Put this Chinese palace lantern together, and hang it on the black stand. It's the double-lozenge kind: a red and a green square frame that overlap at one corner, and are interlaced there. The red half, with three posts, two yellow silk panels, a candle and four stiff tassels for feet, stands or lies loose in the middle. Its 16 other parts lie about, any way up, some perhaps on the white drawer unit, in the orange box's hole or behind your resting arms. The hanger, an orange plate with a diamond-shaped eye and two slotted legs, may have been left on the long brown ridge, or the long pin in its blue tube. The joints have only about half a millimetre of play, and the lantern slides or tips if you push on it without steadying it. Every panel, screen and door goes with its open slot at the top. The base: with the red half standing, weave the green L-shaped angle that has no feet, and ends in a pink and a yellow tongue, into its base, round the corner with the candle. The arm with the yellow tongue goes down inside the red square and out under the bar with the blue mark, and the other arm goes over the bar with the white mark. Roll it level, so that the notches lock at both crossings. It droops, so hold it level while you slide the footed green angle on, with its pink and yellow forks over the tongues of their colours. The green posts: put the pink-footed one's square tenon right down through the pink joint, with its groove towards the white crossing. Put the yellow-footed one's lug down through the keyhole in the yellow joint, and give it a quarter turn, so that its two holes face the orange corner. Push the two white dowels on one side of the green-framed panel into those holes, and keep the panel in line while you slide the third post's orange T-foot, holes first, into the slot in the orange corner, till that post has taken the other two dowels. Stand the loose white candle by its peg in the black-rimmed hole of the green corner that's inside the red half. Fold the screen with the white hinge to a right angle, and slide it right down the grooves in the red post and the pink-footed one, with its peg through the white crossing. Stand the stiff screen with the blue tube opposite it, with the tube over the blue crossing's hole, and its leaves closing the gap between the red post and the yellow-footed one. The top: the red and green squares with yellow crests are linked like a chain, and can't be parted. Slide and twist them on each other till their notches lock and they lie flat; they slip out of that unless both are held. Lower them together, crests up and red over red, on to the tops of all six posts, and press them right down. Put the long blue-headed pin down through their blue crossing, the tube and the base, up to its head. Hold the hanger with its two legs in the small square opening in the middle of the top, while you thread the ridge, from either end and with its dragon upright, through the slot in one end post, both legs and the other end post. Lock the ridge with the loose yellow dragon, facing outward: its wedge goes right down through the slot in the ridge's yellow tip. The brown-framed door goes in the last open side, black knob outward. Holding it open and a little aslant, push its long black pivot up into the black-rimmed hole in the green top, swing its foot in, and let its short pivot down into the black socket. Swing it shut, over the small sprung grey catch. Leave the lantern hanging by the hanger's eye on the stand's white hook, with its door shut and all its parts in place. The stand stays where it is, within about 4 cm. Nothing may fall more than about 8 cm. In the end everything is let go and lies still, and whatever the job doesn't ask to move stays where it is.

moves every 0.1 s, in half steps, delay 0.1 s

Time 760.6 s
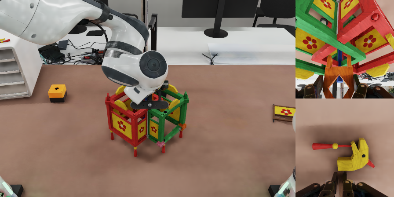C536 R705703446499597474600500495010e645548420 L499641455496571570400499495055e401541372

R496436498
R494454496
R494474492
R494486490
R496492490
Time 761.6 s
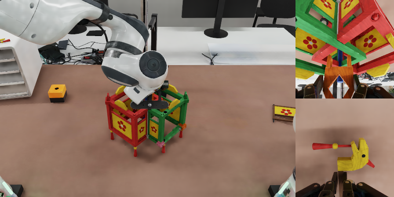C536 R705695446499597474600500495010e644543413 L499641455497571570400500496055e401541372

hold
hold
hold
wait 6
R506466514492514500491
R510428530484528500491
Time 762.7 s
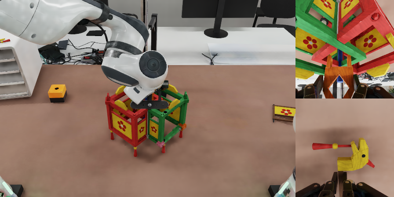C536 R705694446499597474600500495010e644543411 L499641455497571570400500496055e401541372

R516388556478538500491
R524364580476540498491
R524358592474540496491
R522362594472540494491
R515374596468540492491
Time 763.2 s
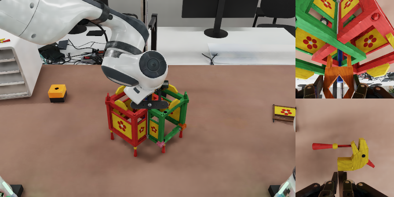C536 R705673454490592462596498471010e642543412 L499641455497571570400500496055e401541372

R513386600466540492491
R505402606464540490491
R497414612464538490491
R487426610462538490491
R479434608462536490491
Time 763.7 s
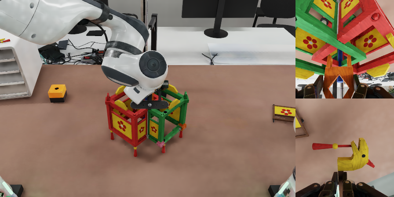C536 R704647467484583447584484449010e642548421 L499641455497571570400500496055e401541372

R473444600462534488491
R470450592462532488491
R460462582462530486491
R452470574462530486491
R442482564462528484491
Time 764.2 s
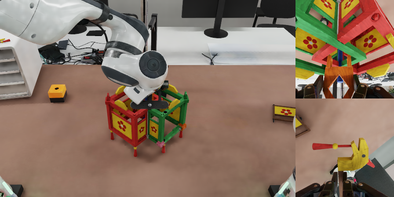C536 R697631479477569431568461438010e644564437 L499641455497571570400500496055e401541372

R436492556462524484491
R428504542462522484491
R420514532462520484491
R414526518464516482491
R410532508464514482491
